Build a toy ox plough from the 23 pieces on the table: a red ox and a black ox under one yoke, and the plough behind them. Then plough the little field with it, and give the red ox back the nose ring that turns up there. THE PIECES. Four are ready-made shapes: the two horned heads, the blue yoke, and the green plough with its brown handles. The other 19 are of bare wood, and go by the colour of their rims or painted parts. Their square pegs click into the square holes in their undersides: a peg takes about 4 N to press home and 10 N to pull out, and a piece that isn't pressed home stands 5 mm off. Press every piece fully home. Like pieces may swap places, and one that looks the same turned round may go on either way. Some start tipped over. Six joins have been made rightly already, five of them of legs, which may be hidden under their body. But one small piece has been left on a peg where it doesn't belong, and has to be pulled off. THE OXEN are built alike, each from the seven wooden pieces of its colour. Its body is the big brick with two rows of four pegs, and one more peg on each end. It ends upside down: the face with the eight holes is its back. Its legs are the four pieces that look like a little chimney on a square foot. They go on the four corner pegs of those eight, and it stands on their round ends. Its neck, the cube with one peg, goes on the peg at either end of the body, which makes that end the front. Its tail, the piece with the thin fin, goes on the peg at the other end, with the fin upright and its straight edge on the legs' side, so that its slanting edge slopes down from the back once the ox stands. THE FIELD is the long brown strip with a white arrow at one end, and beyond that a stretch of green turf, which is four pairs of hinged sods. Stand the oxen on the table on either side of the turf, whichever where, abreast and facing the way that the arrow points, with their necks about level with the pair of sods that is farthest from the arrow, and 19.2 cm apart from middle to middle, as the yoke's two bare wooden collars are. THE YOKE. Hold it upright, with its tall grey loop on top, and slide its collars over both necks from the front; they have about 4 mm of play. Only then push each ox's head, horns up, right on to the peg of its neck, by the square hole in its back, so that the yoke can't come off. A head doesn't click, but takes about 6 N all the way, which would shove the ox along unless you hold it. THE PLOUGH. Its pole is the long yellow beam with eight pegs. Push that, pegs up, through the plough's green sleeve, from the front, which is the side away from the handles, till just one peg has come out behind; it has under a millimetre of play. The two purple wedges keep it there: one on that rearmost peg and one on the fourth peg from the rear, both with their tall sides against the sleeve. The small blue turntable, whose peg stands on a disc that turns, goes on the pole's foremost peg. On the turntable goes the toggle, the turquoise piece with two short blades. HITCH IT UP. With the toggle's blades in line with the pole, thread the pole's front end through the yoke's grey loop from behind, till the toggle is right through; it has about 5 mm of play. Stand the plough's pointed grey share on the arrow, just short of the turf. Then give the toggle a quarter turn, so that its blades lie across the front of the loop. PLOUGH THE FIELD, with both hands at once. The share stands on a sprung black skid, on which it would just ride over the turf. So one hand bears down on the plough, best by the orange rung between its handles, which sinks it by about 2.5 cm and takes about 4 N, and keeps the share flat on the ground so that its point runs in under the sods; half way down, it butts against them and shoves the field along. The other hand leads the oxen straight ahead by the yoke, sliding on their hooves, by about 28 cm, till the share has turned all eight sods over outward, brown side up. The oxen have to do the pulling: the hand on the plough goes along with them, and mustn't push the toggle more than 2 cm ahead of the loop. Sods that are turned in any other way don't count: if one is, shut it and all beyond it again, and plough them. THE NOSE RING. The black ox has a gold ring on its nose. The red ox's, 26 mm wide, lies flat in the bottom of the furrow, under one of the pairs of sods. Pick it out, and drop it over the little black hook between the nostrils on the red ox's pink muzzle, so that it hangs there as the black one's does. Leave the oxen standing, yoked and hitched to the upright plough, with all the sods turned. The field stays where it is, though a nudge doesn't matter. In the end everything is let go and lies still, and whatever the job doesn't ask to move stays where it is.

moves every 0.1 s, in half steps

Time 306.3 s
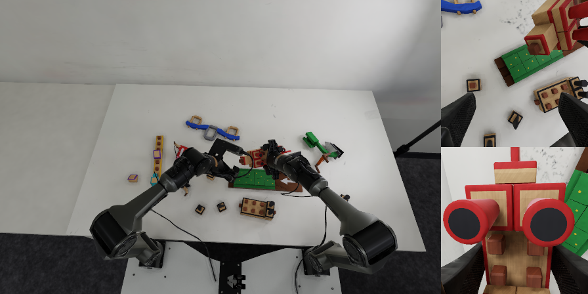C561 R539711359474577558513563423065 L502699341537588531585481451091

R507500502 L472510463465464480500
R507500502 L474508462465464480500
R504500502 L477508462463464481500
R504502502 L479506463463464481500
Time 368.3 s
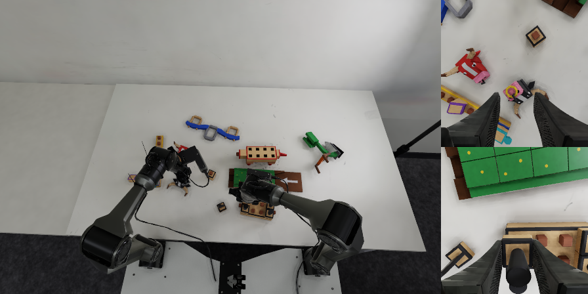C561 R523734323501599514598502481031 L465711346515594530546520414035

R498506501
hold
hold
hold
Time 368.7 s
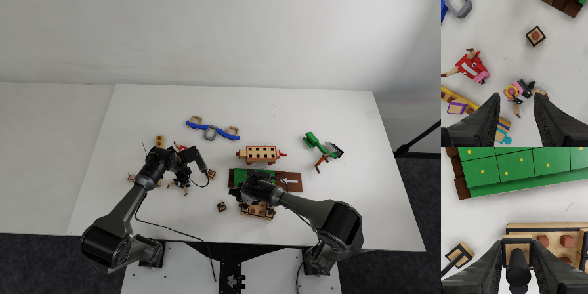C561 R522735323500599514598503481031 L465711346515594530546520414035

hold
R501504502
R501508502
R500506500
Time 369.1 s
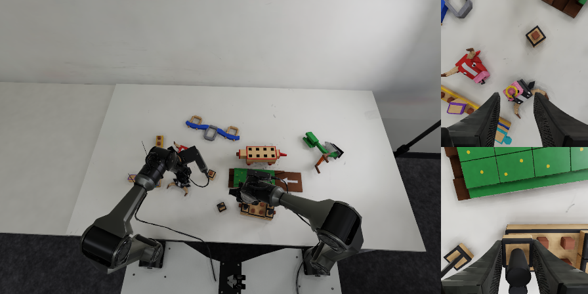C561 R523736323500599515598502481031 L465711346515594530546520414035

hold
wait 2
R500502500
R502504499
R502506499
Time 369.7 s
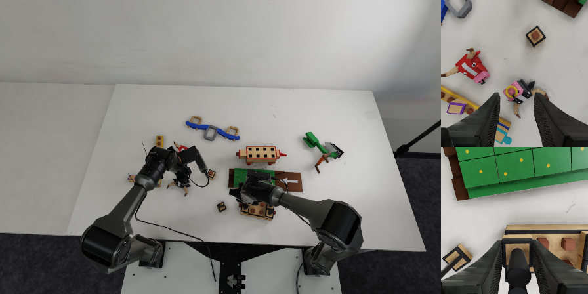C561 R523736323500599515598502481031 L465711346515594530546520414035

R500506497
R499506498
R499506498
R499506498
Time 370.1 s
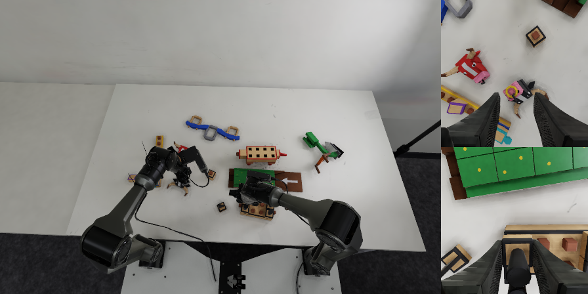C561 R523737323500599515598502481031 L465711346515594530546520414035

R499506498
R499508498
R500510500
R500508500
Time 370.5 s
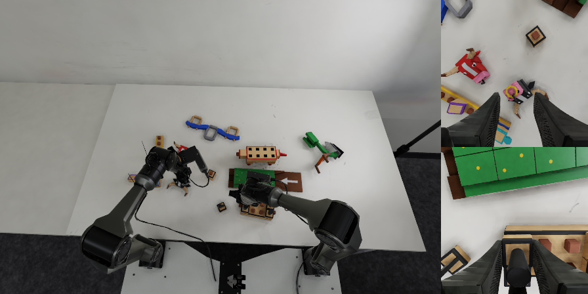C561 R523739323500599515598503481031 L465711346515594530546520414035

R500504500
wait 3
R508512494496500495490
R515524487494500492490
R520532483491500489490
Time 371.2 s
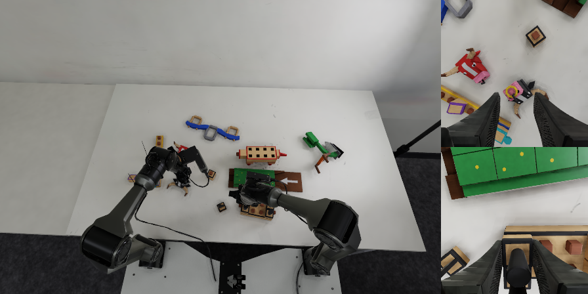C561 R523740323500599515598502482031 L465711346515594530546520414035

R525540480488500486490
R528542477488502486490
R531544474487502485490
R531544474487502485490
R528540477488502486490
R514520488494500492490
R500500500500500500490
R500500500500500500490
R498498501500500500490
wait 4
R501500502500500500514
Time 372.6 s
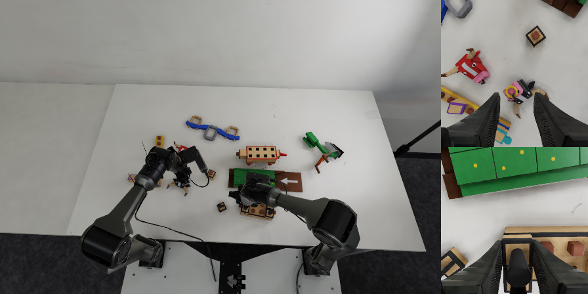C561 R523740323501599514598502482032 L465711346515594530546520414035

R500500500500500500505
hold
hold
hold
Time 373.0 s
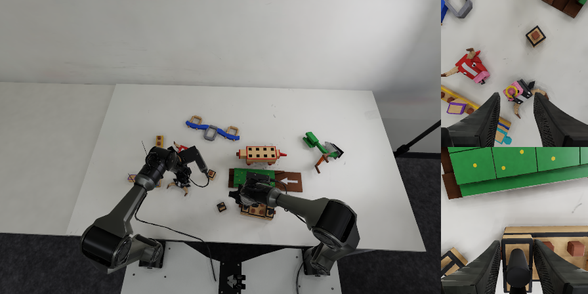C561 R523741323501599514598502482036 L465711346515594530546520414035

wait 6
R500468497
R499436493501500502500
R496408493506494508540
R496396493510488515540
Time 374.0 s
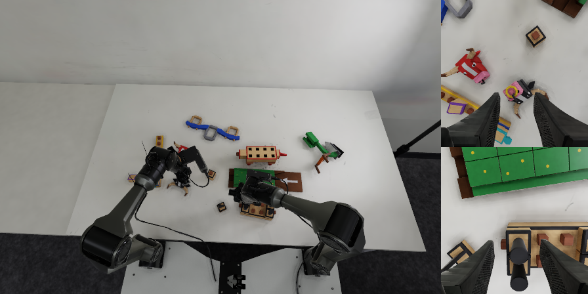C561 R522732323498599517598504483060 L465711346515594530546520414035

R502414493510476512540
R505432493508464509522
R509458492504456502509
R511476491503454497500
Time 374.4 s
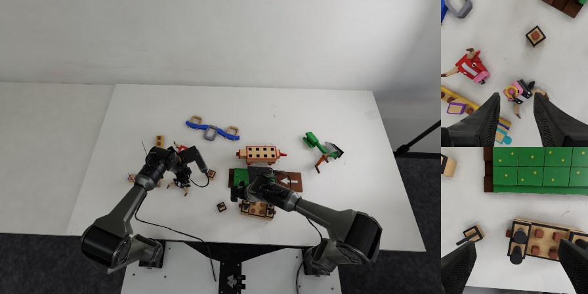C561 R522722322490597521600509504091 L465711346515594530546520414035

R514488491501454494500
R518496490499454493500
R518500490499452493500
R518500490499452493500
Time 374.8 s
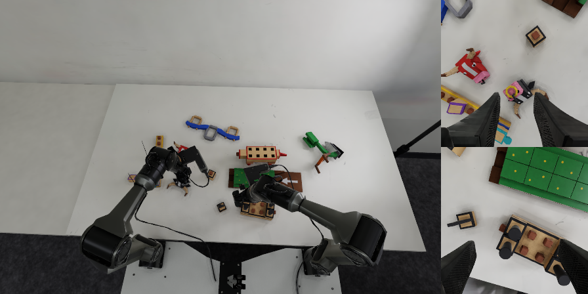C561 R524722321490598519595504530091 L465711346515594530546520414035

R516500492499452493500
R516500492499452493500
R515500490499452493500
R515500490499452493500
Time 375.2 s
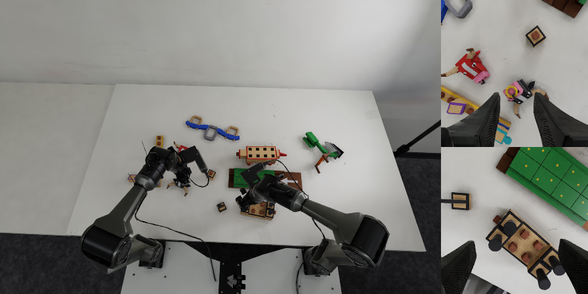C561 R526722320490598516583500555091 L465711346515594530546520414035

R515500490499452493500
R517500489499452493500
R517500489499452496500
R517502489499454496500
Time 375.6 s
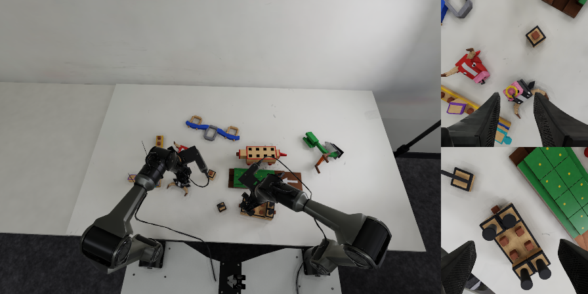C561 R528723319491599513565496576091 L465711346515594530546520414035

R514502488499454496500
R512502490499452496500
R512506490499452496500
R512508490496452495500
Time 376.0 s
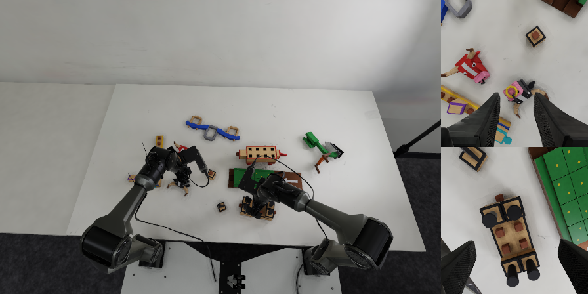C561 R530725318491599510542494591091 L465711346515594530546520414035

R514524488491456492500
R513534487490462491500
R513534487490476491500
R509534490489486493500
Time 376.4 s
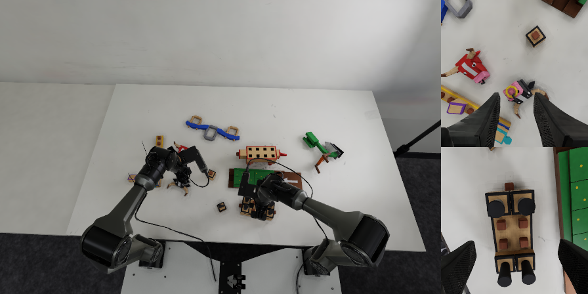C561 R532729317495600505522497597091 L465711346515594530546520414035

R505530493491494495500
R503528495492496496500
R500524497494498499500
R500522497494498499500
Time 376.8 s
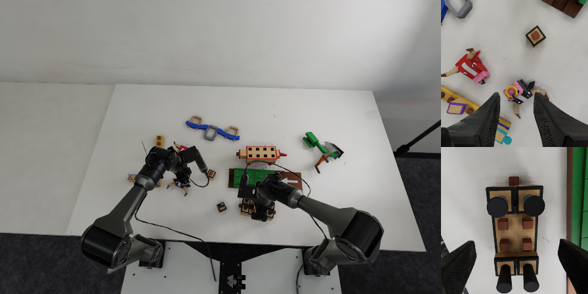C561 R533733316499600501519499598091 L465711346515594530546520414035

R500522497
R502522499496500498500
R502520499
R500514500
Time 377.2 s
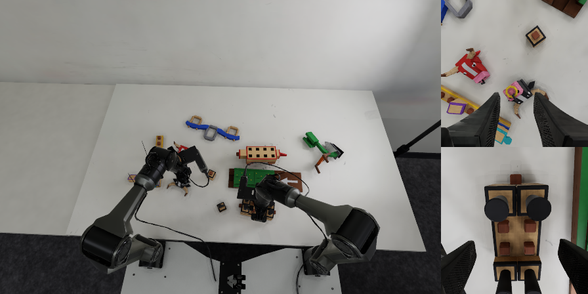C561 R533736316500600499519501598091 L465711346515594530546520414035

R499508498
R499506498
R499504498
R499504498
R499504498
R499504498
R499504498
hold
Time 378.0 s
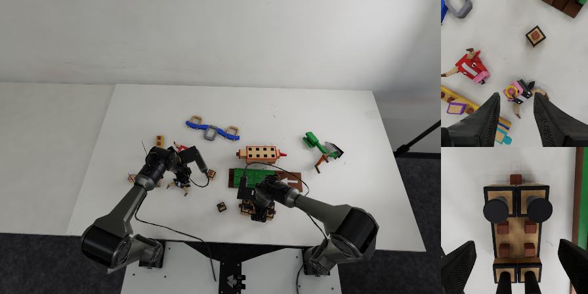C561 R533736316500600499519501598091 L465711346515594530546520414035

hold
hold
hold
hold
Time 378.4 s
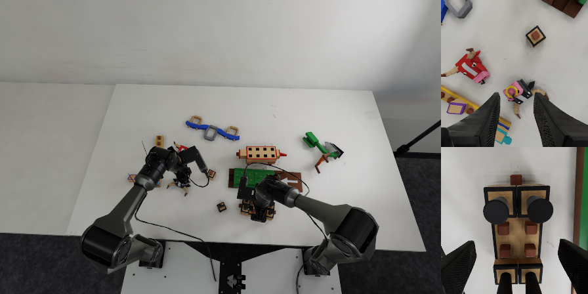C561 R533736315500600499519501598091 L465711346515594530546520414035

R500516500
R500530500497500500500
R500538500
R498536501
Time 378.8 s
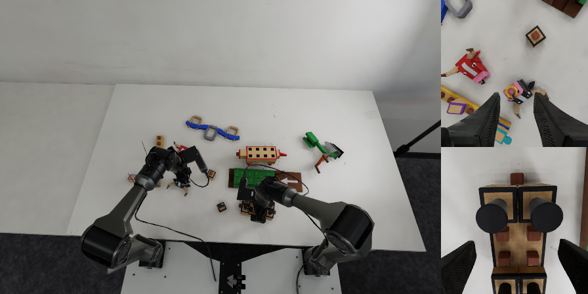C561 R533741315500600498519502598091 L465711346515594530546520414035

R498530501
R498518501
R498514501
R498514501
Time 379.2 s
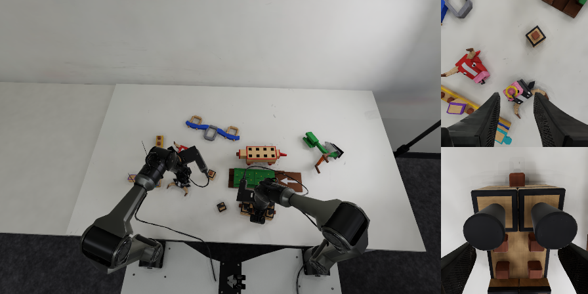C561 R533744315500600498519502598091 L465711346515594530546520414035

R498516501
R500518500
R500518500
R500512500
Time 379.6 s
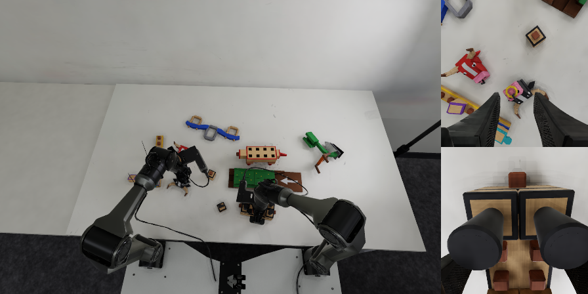C561 R533748315500600498519502598091 L465711346515594530546520414035

R498506501
hold
hold
hold
hold
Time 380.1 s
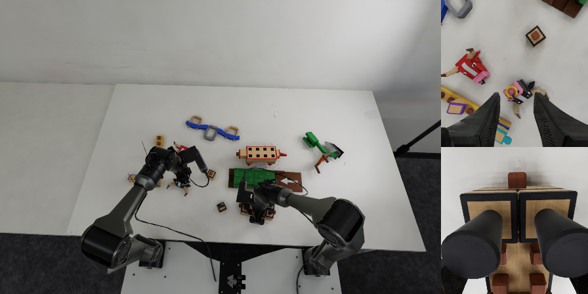C561 R533748315500600498519502598091 L465711346515594530546520414035

R500498500500500500460
R500498500500500500460
R500500500500500500460
R500498500500498500460
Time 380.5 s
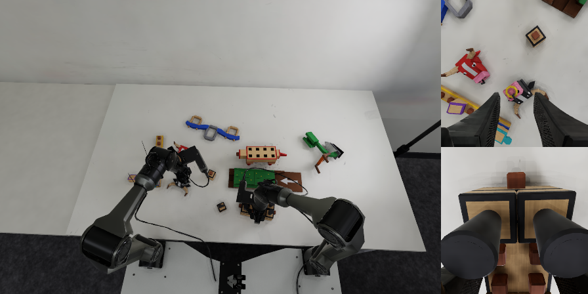C561 R533748315500600498519502598063 L465711346515594530546520414035

R500498500500500500460
R500498500500500500460
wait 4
R500472500
R500444500498502501490
R497438500497514505490
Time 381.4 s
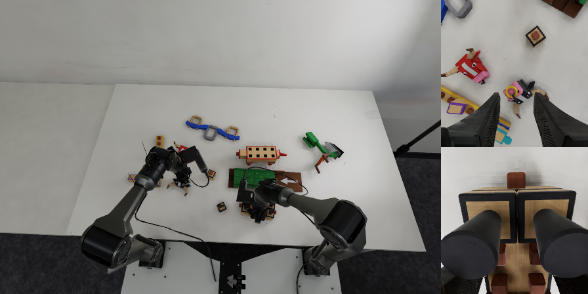C561 R533745315500600497520503598063 L465711346515594530546520414035

R494444502495524509490
R493462501489534512490
R491472502487542513490
R487476503487544516490
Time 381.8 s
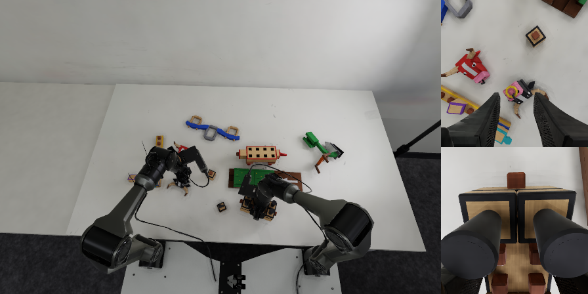C561 R533741315494599491537511592063 L465711346515594530546520414035

R485476504487546516490
R484474508486546517490
R484472508486546517490
R483472511487544519490 L524500504494490489540
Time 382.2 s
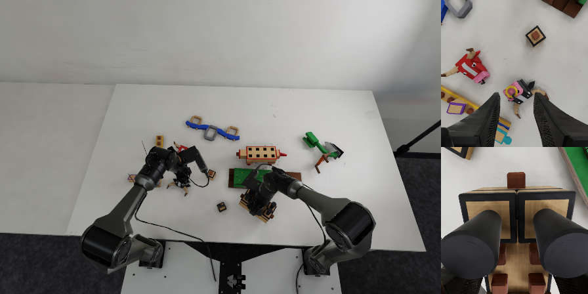C561 R531739316483597486558522579063 L465711346515594530547520414043

R482470513487544519490 L546500509486480477540
R482468515487544519490 L564498512482472468540
R480466517484544518490 L571494514479470465522
R481464518484544518490 L573492512478470464508
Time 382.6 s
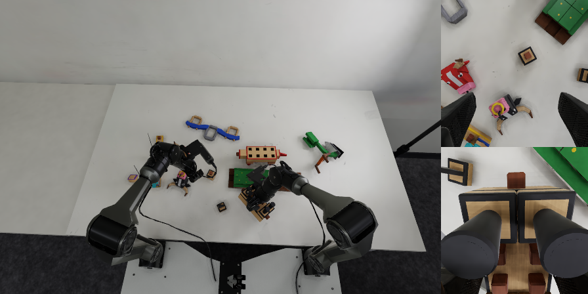C561 R529737318470594483573533560063 L474712349526594524560504420091

R480464519485544520490 L574490511476470465500
R481464521485544520490 L575488508473470465500
R481462524485544520490 L575488508472470466500
R483460527484542521490 L576486507470472467500
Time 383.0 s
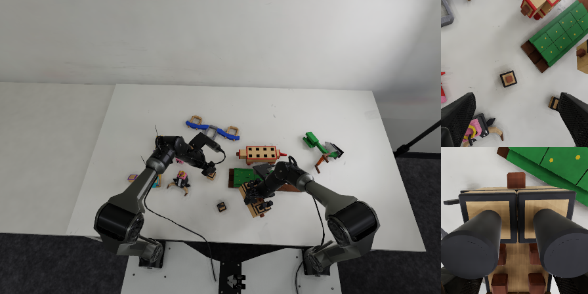C561 R527734322458589484582545536063 L485711352539590517572481434091

R483456530485542523490 L576484507470474467500
R483454532485542523490 L575482508470474467500
R483454532485540523490 L575482508470474467500
R485452536486540524490 L575480508469474469500
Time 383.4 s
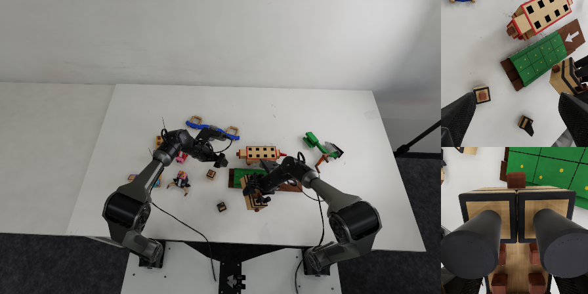C561 R525729327445583489582556511063 L496710355552585510577459451091

R487450537486540524490 L573478510467476470500
R489448540485540526490 L573476510467476470500
R490446542485540526490 L571476511467476470500
R495444544486540527490 L570474509464478470500
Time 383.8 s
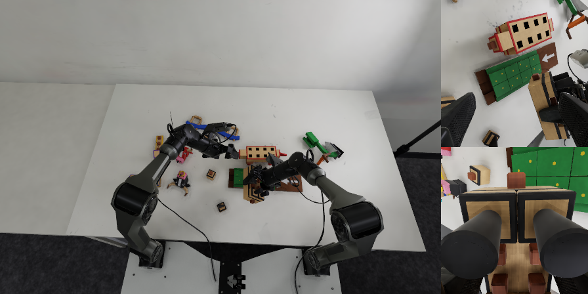C561 R525724334434575497575565487063 L506708359564577506575440472091

R495444544486538527490 L569474511464480470500
R499442545487538529490 L569472511464480470500
R500440547489538530490 L567470509464482470500
R504438549487538531490 L566468510463482471500
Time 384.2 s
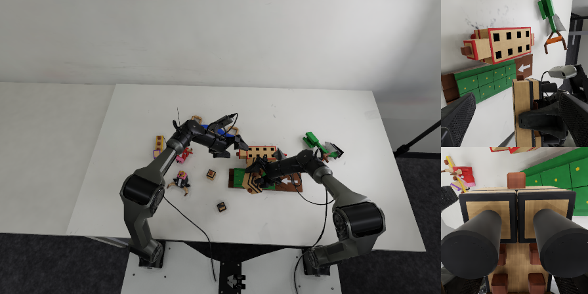C561 R526718342425566508560572466063 L516705363575566501566425495091

R505434550487536531490 L563468510462484469500
R509432552488536533490 L561468511462484469500
R512432552490536532490 L559466511462484469500
R518432553491536533490 L557464512460486471500
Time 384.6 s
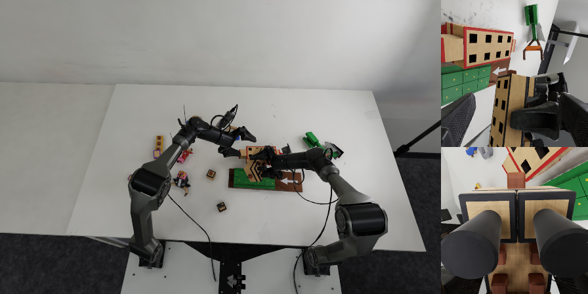C561 R529712351420556521539576449063 L524703367584554499553418520091

R521430553491534533490 L556464514460488471500
R525426552493534535490 L554464515460488471500
R528424552494532536490 L551464515460488471500
R534422550495532538490 L548464514460490471500
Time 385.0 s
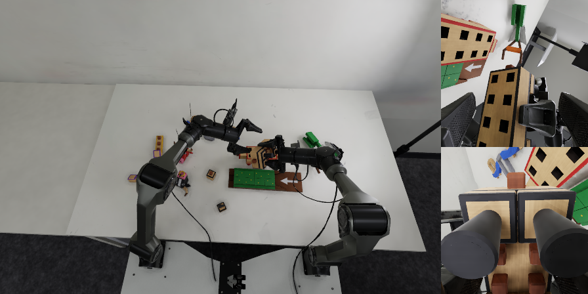C561 R534705359418546534517577439063 L531701372591542498540418540091

R535422549495530538490 L546462514463492471500
R522438533497520528490 L534468506474496478500
R519442526500516526490 L530472501479498481500
R518446522501514523490 L527472498482500484500
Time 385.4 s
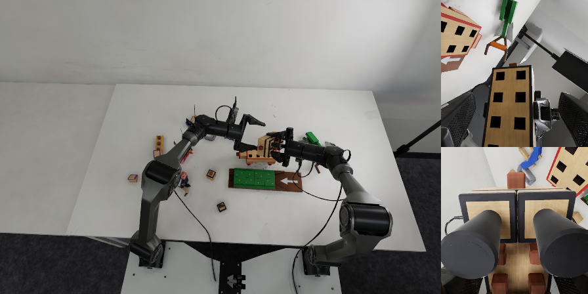C561 R541698367419535548494576435063 L536699376595530498526423558091

R519448523501514523490 L527472498482500484500
R515450518502512522490 L524474498484500484500
R506456511503506516490 L518478493490502488500
R500464503505500512490 L521480491494504492500
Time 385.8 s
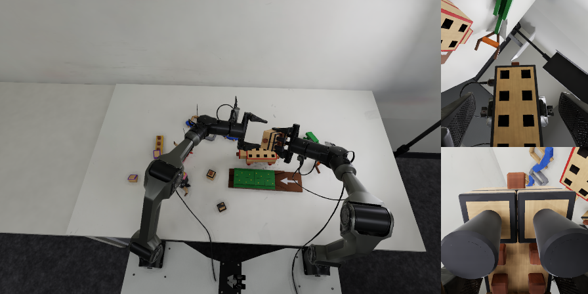C561 R544695370421530554483574435063 L538698378597525499520426565091

R494468499504496507490 L525482490496504493500
R493470498505496506490 L528482487496504493500
R492470496505496506490 L527484488498504494500
R492474496505496506490 L526486491498504494500
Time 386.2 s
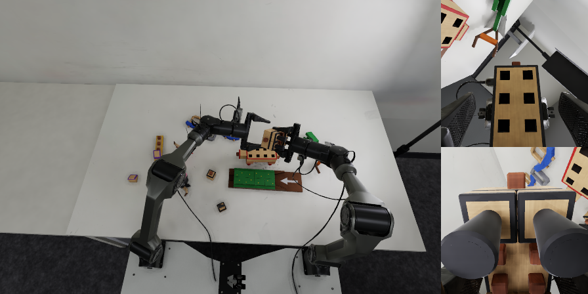C561 R544694371421529554482574435063 L542698377597523497519427566091

R492474496505496506490 L526484494498502494500
R492474496505496506490 L520484493
R492474496505496506490 L515484493
R493474495507496505490 L511484491
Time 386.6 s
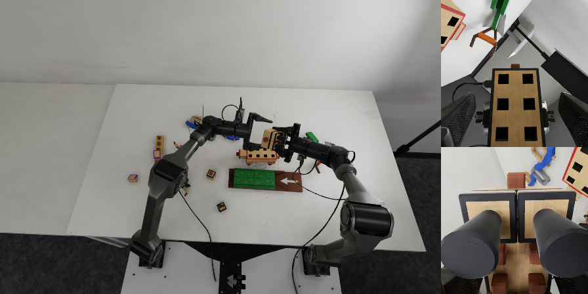C561 R544694370420528554482573435063 L544698378598522497518428567091

R493476495505496503490 L509484492
R496482498 L509484492
R496484498 L508484491
R497484497 L508484491
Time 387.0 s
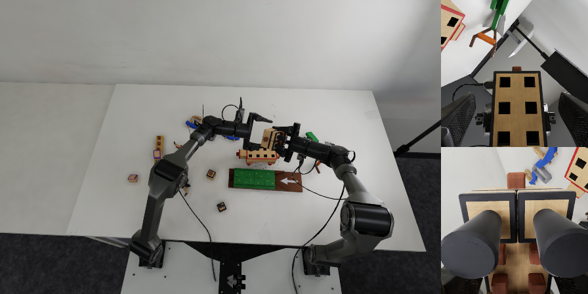C561 R544693370420527553482574435063 L544698378598522498518428567091

R497486497 L508482491
R497486497 L508482491
R497486497 L508484491
R497486497 L508484491
R497486497 L508484491
R497486497 L508482491
R499490498 L508482491
R500494500 L506486492
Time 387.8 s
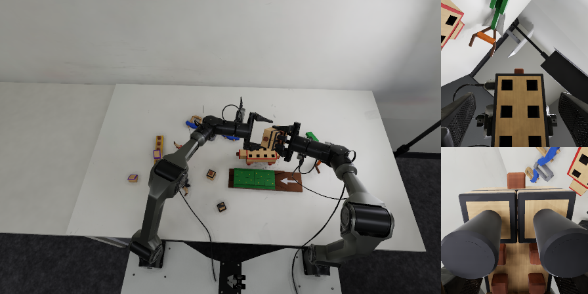C561 R543691370419526553482574436063 L544698378598521497518428567091

L506486492
L505486493
L505486493
L505488493
L505488493
L505488493
L505488493
L505488493
L505488493
L505490493
L502492493
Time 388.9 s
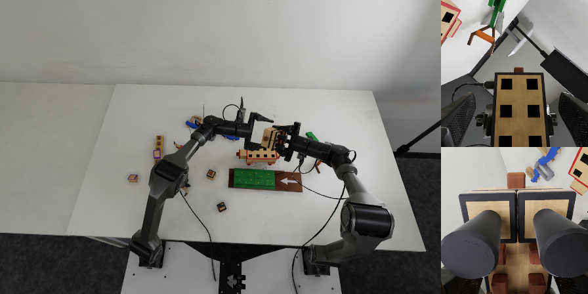C561 R544691370419526553482575436063 L545697377598521497517428567091

L502494496
L500494497
L500494497
L500496497
L499496496
L499496496
L499496498
L499496498
L499496496
L497496497
L497498497
L512498498
L526498497
L534500497
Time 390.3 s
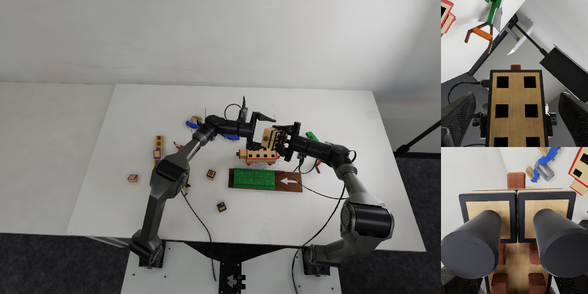C561 R544691370419526553482575436063 L547695377598520496517427567091

L533508499501502502500
L525510502
L514512504
L511512504
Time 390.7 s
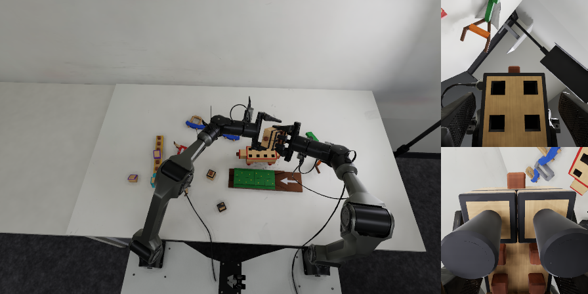C561 R544691370419526553482575436063 L551695376598519495517427566091

L511512504
L515512503
L517514502
L514514501
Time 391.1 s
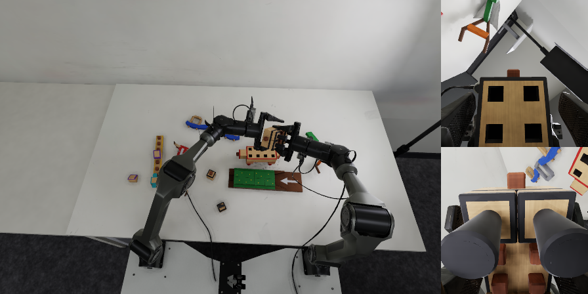C561 R544691370419526553482575436063 L554696376598519495517427567091

L507512502
L503510503
L498510504
L498510504
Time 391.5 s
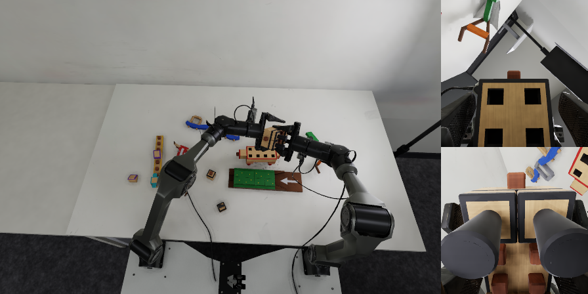C561 R544691370419526553482575436063 L555696376598519495517427567091

L498510504
L498512504
L498510504
L498510504
L498510504
L498510504
L500510503
L498510501
L498506501
